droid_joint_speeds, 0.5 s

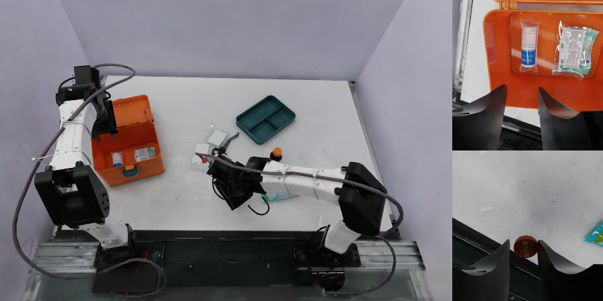R joints 63 95 66 -44 8 24, 157 -17 80, 27 20 -94, 61 -79 1, 25. L joints 11 90 87 -63 -8 -4, 325 390 201, 37 22 -90, 31 -94 -10, 33. Camera -185 39 940, 52 -3 -85, -1 -100 3

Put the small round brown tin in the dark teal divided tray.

[-0.22, 0.05, 0.06, -0.03, -0.04, -0.10, 0.83, 0.00, 0.00, 0.00, 0.00, 0.00, 0.00, 0.61]
